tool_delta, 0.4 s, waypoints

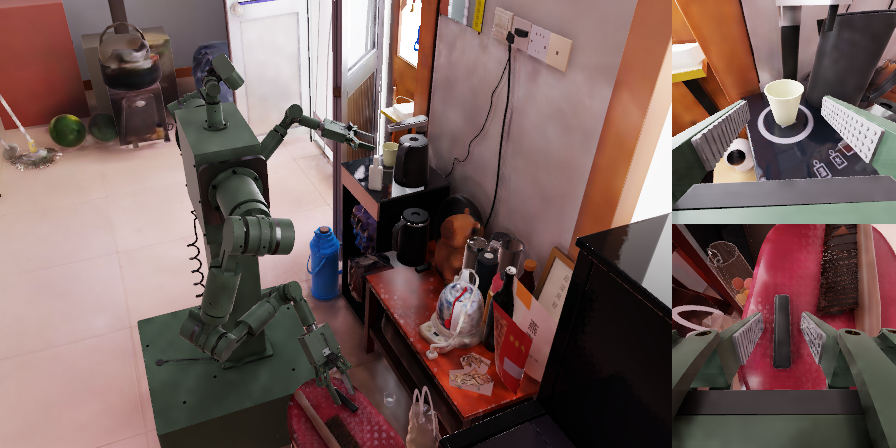R 24 1392 1145, 43 76 -48, -74 -1 -67, 47. L 149 1065 2123, 94 35 2, 2 0 -100, 84. Camera 1385, 0 56 83, 100 0 0

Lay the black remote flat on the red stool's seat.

R512500487500500500490 L500500500500500500501
